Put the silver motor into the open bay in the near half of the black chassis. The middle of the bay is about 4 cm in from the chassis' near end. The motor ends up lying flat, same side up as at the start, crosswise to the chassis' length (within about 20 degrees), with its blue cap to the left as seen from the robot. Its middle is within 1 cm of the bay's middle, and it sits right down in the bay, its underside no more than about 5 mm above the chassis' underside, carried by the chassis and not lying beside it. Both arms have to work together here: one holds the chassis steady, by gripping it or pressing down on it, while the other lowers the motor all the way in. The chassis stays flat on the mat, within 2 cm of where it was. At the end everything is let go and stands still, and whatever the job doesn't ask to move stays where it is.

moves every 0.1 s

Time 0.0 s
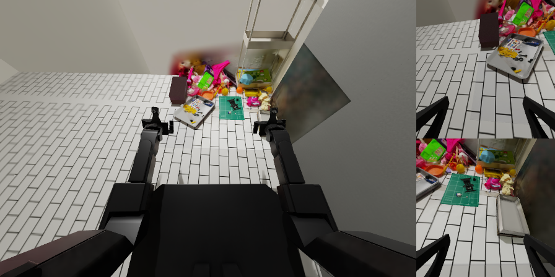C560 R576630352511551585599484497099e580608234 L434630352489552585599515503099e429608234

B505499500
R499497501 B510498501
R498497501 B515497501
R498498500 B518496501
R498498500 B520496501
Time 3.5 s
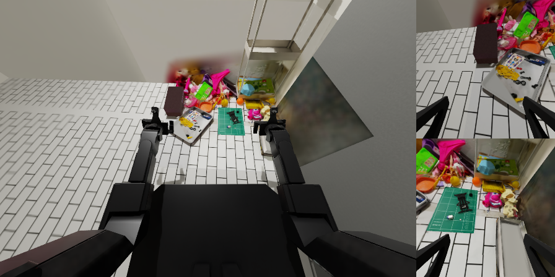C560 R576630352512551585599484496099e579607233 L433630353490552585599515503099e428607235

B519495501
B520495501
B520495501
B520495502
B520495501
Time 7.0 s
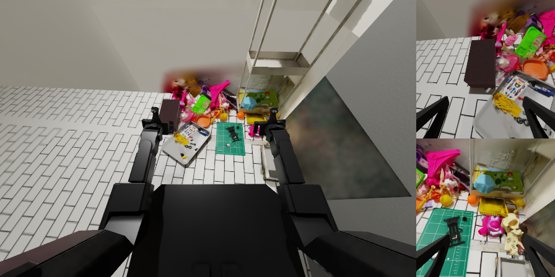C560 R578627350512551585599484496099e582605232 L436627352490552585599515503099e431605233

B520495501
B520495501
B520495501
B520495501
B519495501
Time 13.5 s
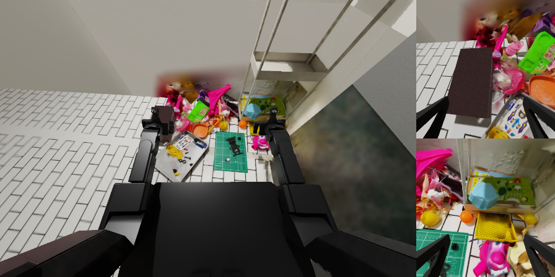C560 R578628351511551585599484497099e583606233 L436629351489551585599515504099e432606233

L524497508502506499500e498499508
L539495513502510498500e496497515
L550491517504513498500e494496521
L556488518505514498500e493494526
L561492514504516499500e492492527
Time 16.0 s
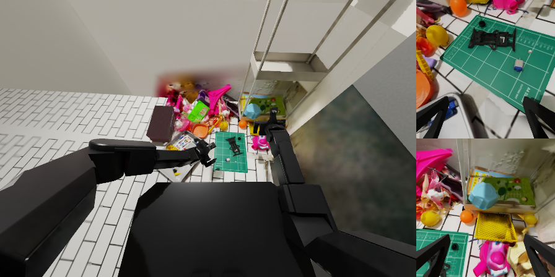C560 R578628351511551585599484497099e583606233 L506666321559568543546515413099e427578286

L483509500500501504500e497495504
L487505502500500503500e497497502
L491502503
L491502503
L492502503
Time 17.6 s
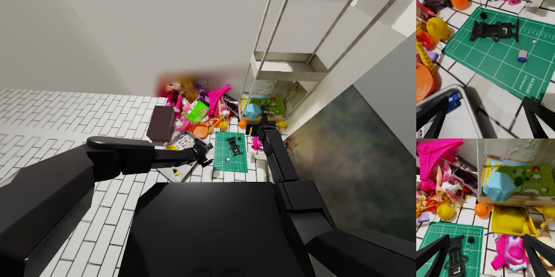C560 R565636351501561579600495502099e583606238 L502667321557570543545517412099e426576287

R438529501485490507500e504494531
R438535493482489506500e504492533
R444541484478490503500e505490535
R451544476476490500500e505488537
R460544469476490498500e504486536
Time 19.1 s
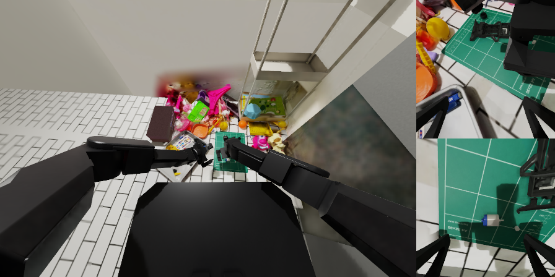C560 R531677314500600494598501519099e581593272 L502667321557570543545517412099e426576287

R507501502
R507500502
R507501502
R507501502
R506501502
R504501501
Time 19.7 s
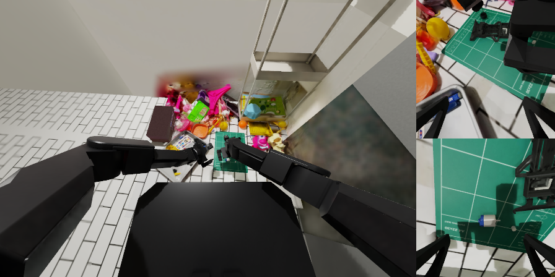C560 R533677315501600495598500519099e582592273 L502667321557570543545517412099e426576287

hold
hold
hold
R500505501500499500460 L500500500500500500460
R499509501501499499460 L500501500500500500460
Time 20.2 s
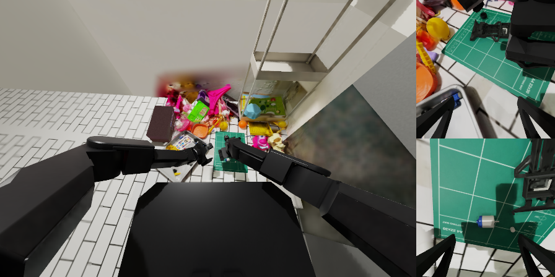C560 R533678315501600494598500520084e582592273 L502667321557570543545517412084e426576287

R499508500500500499466 L500501500500500500460
R495507499500499500487 L500501500500500500460
R491506500 L500500500500500500474
R491506499 L500501500500500500491
R492507499
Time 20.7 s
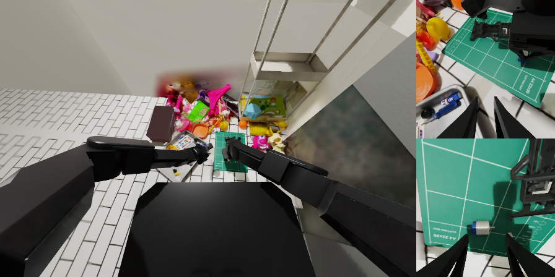C560 R535682316503600495598498520049e580592273 L502667322557570543545517412021e426576287

R493508498
R493507498
R493505498
R493503498
R492501498
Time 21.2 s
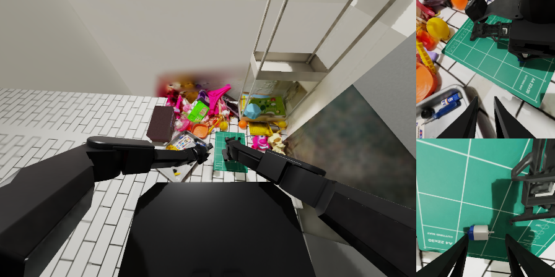C560 R535684316503600495598498520049e579593273 L502667322557570543545517412021e426576287

R491500498
R491500498
R493501498
R496501499
R499501498
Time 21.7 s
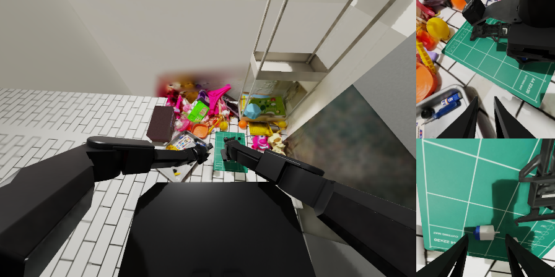C560 R533684315502600495598499520049e578593274 L502667322557570543545517412021e426576287

R499501498
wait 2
R497502500
R496504500
R497505499
R501505499
R504504499499501499495
R503503499499501499495
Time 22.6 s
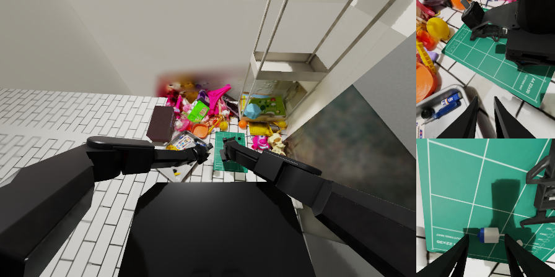C560 R532685315502600495598499520046e577593274 L502667322557570543545517412021e426576287

R502503499499501500490
R501503500500500500490
R502502500500501499490
R502501500500500500490
R500501501500500500490
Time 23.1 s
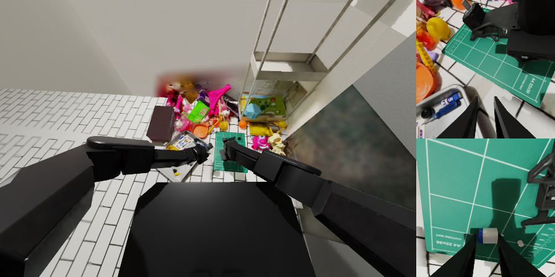C560 R532685315502600495598499520028e577593274 L502668322557570543545517412021e426576287

R502501501500500500490
R501501500500500500491
R502501500500500499495
R501501501500500500495
R501501500500500500495
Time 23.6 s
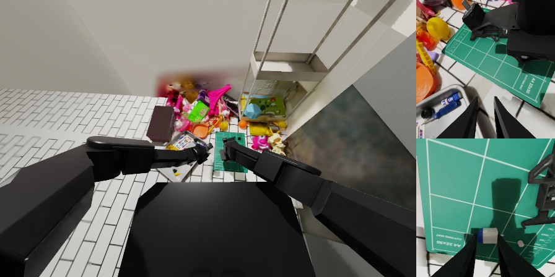C560 R532685315502600495598499520027e577593274 L502668322557570543545517412021e426576287

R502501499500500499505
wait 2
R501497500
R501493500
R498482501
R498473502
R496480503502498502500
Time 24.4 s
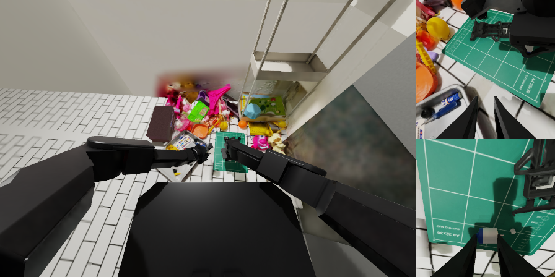C560 R534680314503600493598498518027e580593273 L502668322557570543545517412021e426576287

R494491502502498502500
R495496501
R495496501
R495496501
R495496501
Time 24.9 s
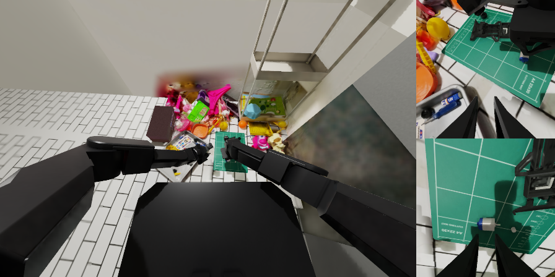C560 R533679315502600494598499518021e581592273 L502668322557570543545517412021e426576287

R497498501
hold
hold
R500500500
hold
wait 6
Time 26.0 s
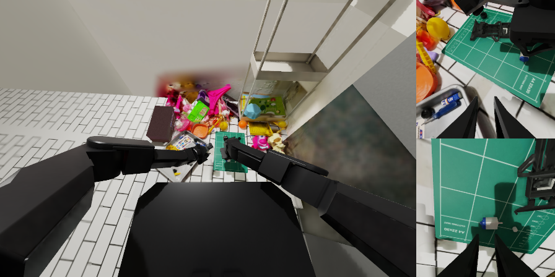C560 R532678315502600494598499519021e581592273 L502668322557570543545517412021e426576287

R503505499500500500530
R504509499500501501530
R506510497499501500516
R506511496
R505513497
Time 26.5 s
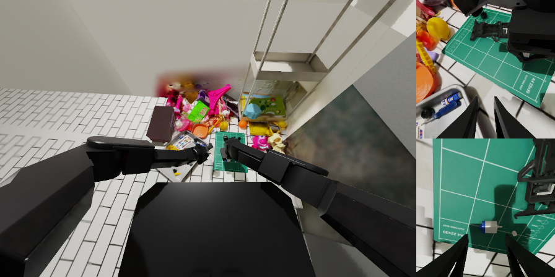C560 R533680316502600496598499521049e581592273 L502668322557570543545517412021e426576287

R503512496498502500500
R501510495498502500500
R497509496498502501500
R496510496498502501500
R496509496498502501500
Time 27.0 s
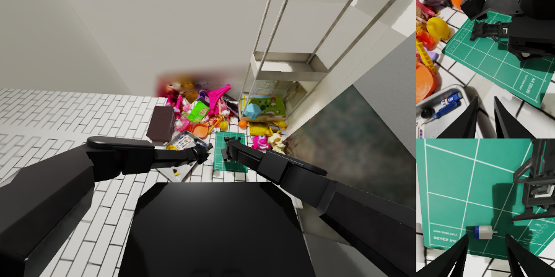C560 R534682316503600497598498521049e580593273 L502668322557570543545517412021e426576287

R497507496498502501500
R497505496498502501500
R496504496498502501500
R496504496498502501500
R496504496498502501500
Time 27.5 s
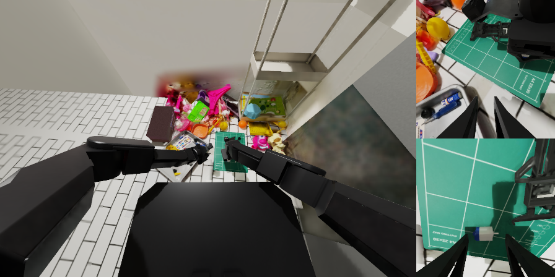C560 R534683316502600496598498520049e579593273 L502668322557570543545517412021e426576287

R497503498
R499502499
hold
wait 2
R499503497
R499505495
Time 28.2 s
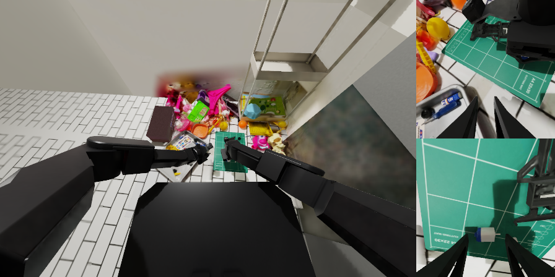C560 R533683316502600496598499519049e578593273 L502668322557570543545517412021e426576287

R499506495
R499507494
R500506495
R500504496
R501503496
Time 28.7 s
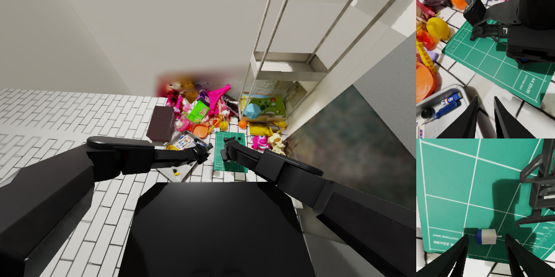C560 R533685315502600496598499519049e578593273 L502668322557570543545517412021e426576287

R500503496
R500503496
R500503496
R500502498
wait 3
R500501500500500500495
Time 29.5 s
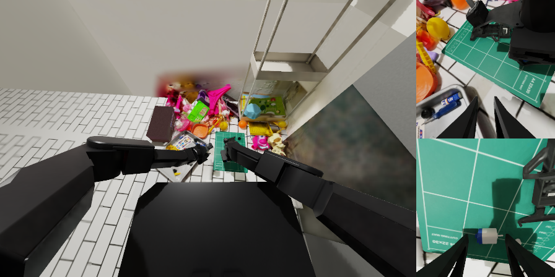C560 R533685314502600495598499519048e578593273 L502668322557570543545517412021e426576287

R500500500500500500495
R500500500500500500490
R500500500500500500490
R500500500500500500490
R499500500500500500490
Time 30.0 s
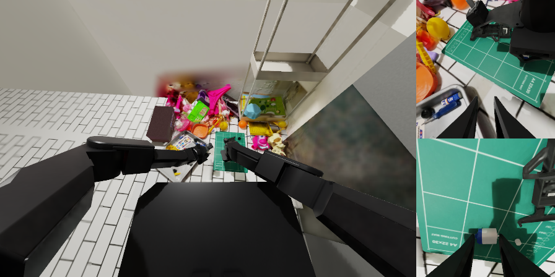C560 R533685314502600495598499519030e578593273 L502668322557570543545517412021e426576287

R499500500500500500490
R499500501500500501490
R499500500500500501495
R500501500500500500495
R501501500500500500495
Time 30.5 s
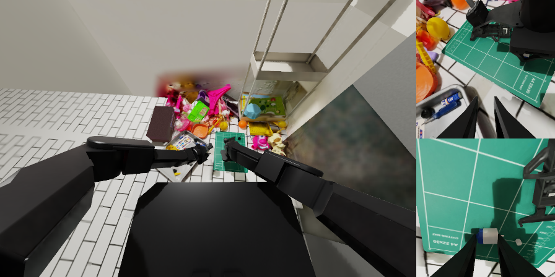C560 R533685314501600495598500519027e578593273 L502668322557570543545517412021e426576287

R501501500500500500505
R501501500
R500501500
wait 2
R501499500
R501497500
R500493501
R499490501
R500487502
R501486502
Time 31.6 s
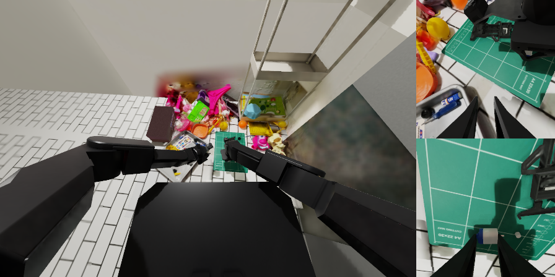C560 R533682314501600493598500517027e579593273 L502668322557570543545517412021e426576287

R501487502
R501488503
R501492503
R502496504
R502497503
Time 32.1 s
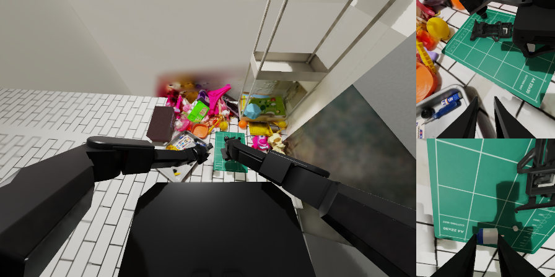C560 R533679314501600493598501517027e581593272 L502668322557570543545517412021e426576287

R502498503
R502498503
R502498503
R502499503
R501499502
hold
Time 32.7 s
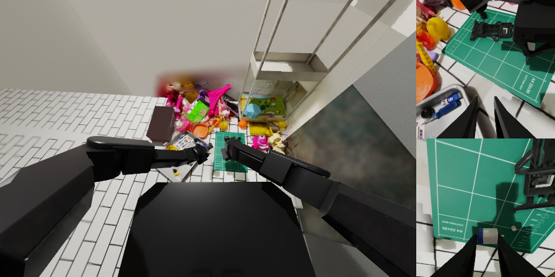C560 R533678314501600494598500518027e582592272 L502668322557570543545517412021e426576287

hold
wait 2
R507499510500499500500
R515497520500498500500
R525497530501498499500 L513502500
R531496537501499498500 L526503500
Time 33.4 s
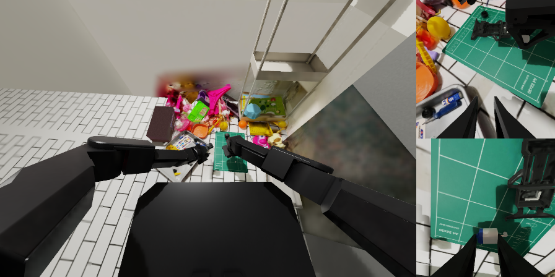C560 R536677320500600495597501526027e583590275 L503668322556570544546518413021e427577287

R527499526 L528502499
R521502520499502498500 L532504497
R517505517499500500500 L531509499
R518504521500500499500 L534511498499498501500
R514504517500499499500 L538510495
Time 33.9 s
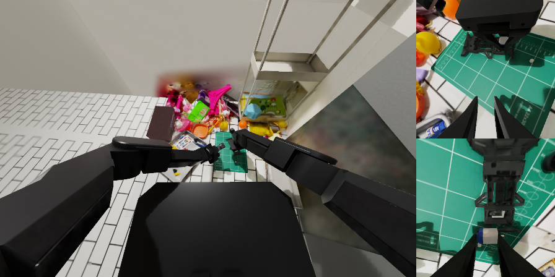C560 R546677330502600496596499529027e584585281 L520669323556570544545519413021e441580289

R509507512499499500500 L537512495
R504510507499499500500 L533513498
R501507505 L520510499
R499503503 L516510499
R498501503 L515512499
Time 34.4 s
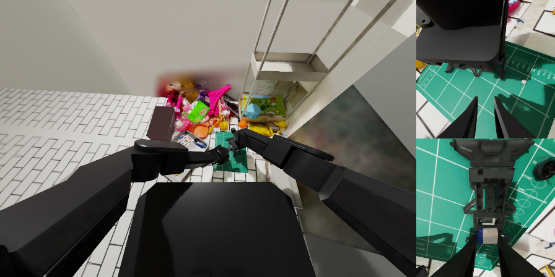C560 R548680332503600495595499531027e582584283 L532673323556570544545519413021e454583288

R497500503 L516513498
R497500503 L519509495
R497500503 L512507496
R498500502 L507508498
L505509498
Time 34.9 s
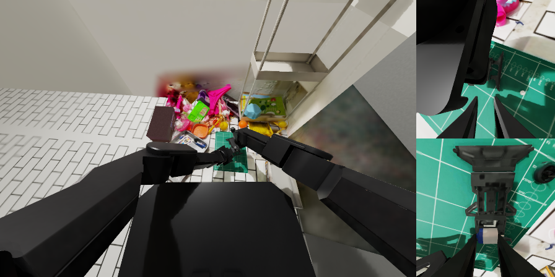C560 R548680333502600495595499531027e581584283 L537676324556570544545519413021e462585286

L508508496
L509507495
L509507495
L507507496
L505506496
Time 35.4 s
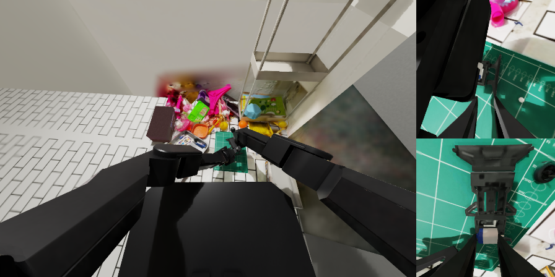C560 R548680333502600495595499530027e581584283 L541678324556570545545519413021e467586285

L502504496
L502503495
L502503495
L502503495
L502503495
L502502496
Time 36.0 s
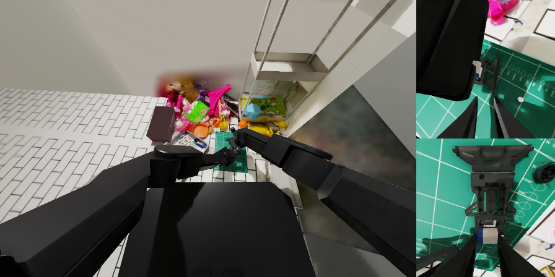C560 R548680333502600495595499530027e581584284 L541679323556570544546519413021e468586284

L502501498
L502500500
hold
hold
hold
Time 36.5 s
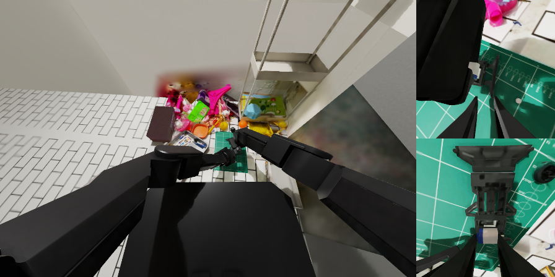C560 R548680333502600495595499530027e581584284 L541679323556570544546518413021e468586284

hold
R500502500 L503505498
R500503500 L506508496
R500502500 L505507495
R501502500 L502507498
R501503500 L498508502
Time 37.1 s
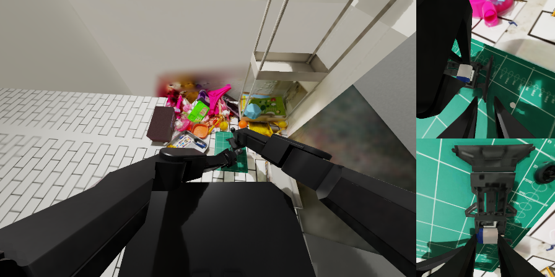C560 R548680333502600495595499530027e581584284 L544682321557570544546517413021e472587282

R500502500 L497507502
R500502500 L498506500
R500503501 L499505500
R500503500 L499505500
L500505499
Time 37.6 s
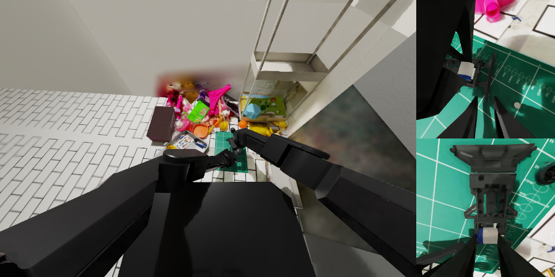C560 R548681333502600495595499530027e580584284 L543684322556570544546518413021e475587281

L499505499
L499505499
L499504499
L499504499
L500503499
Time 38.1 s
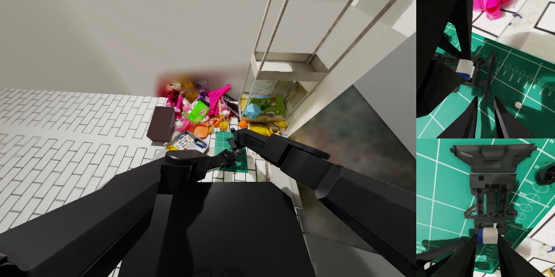C560 R548681333502600495595499530027e580584284 L543685322556570544547518413021e477588280

L500503499
L500502499
L500502499
L500502498
L500502498
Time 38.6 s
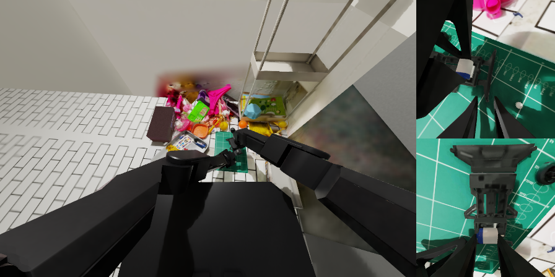C560 R548681333502600495595499530027e580584284 L543685322556570544547518413021e477588280

L501501499500500500495
L501501499500500500495
L500501499501500500490
L500501499500500500492
L500502499500501500494
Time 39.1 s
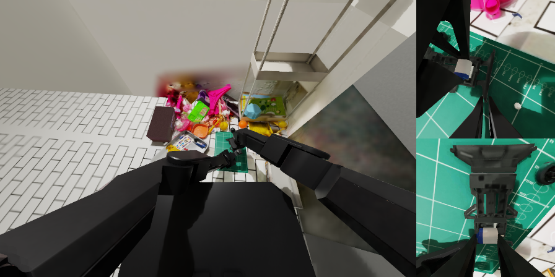C560 R548681333502600495595499530027e580584284 L543685322556570545547518413005e478588280

L500501500500500500495
hold
hold
hold
hold
L500501500500500500505
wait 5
R501501500
R501502501
R500504501
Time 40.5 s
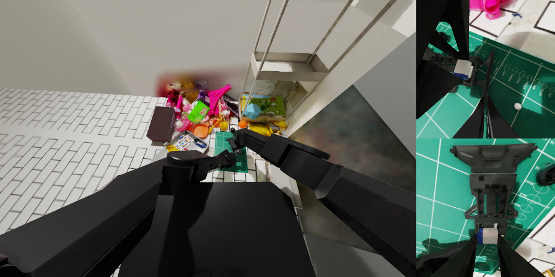C560 R547681333502600496595499531027e580584284 L543685322556570545547518413003e478588280

R501505500
R499505500
R497505500
R498505501
R499504501
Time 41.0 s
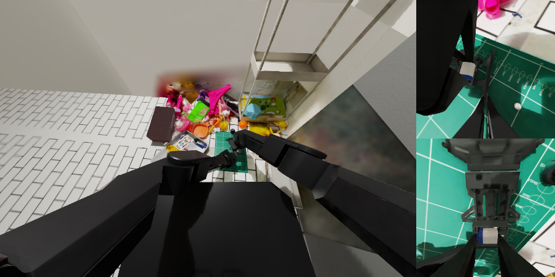C560 R548684332502600495595499531027e578585284 L543685322556570545547518413003e478588280

R500504502
R500504502
R500502502
hold
hold
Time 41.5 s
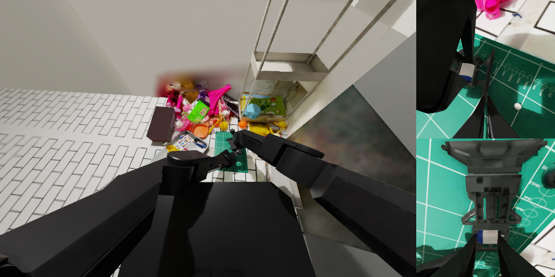C560 R548685333502600495595499531027e576584285 L543685322556570545547518413003e478588280

hold
hold
hold
hold
R501502499
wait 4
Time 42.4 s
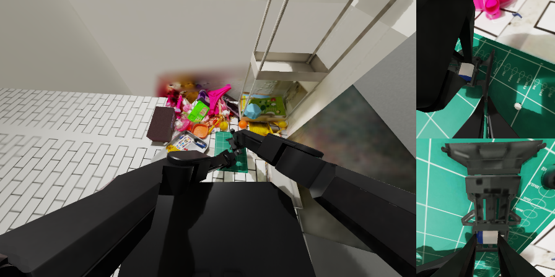C560 R548685333502600495595499530027e576584285 L543685322556570545547518413003e478588280

R502501500500500500514
R503501501500499500513
R502500500499500500508
hold
R498498502
R497496504
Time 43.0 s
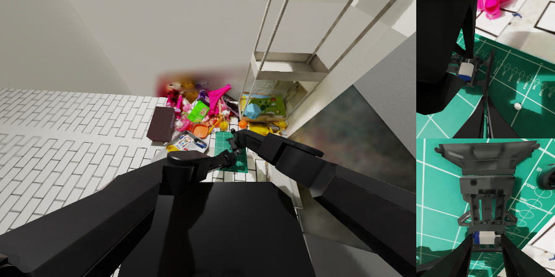C560 R549685333503600495595499530038e576584286 L543685322556570545547518413003e478588280

R496494505
R495492507
R493489511
R492487515
R492485514 L500501500500500500529
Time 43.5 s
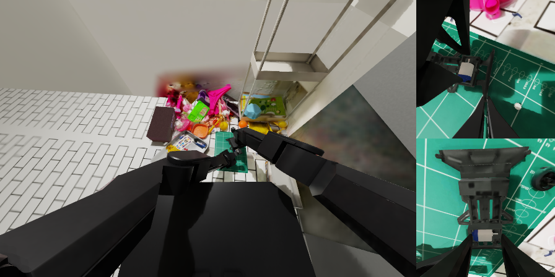C560 R549683335504600493595498530038e576583286 L543686322556570545547518414008e478588280

R493484511 L499501500500500500529
R498482509 L501500500500500500519
R500477512502498502500 L502500498
R510473514503499502500 L504498499
R515470516503499502500 L504496500
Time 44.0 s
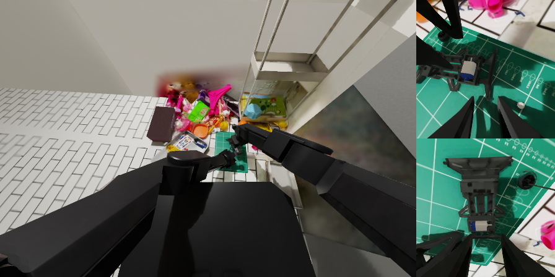C560 R552676337504600492595498531038e581581287 L543686322555570545547519414031e478588280

R515471515503499502500 L505493502
R515473516503500502500 L508490503
R505481512503499502500 L505486505
R499488510503499502500 L500484507
R495492506 L497479508
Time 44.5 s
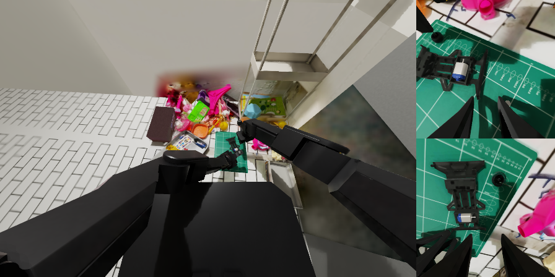C560 R558670339504600493595498530038e588578286 L544684319555572543547517413031e475588281

R496492506 L498476508502500498500
R496492506 L501478506502501497500e476498508
R496493506 L502481504502501497500e481499505
R499495505 L500484505501499497500
R501497503 L498487502
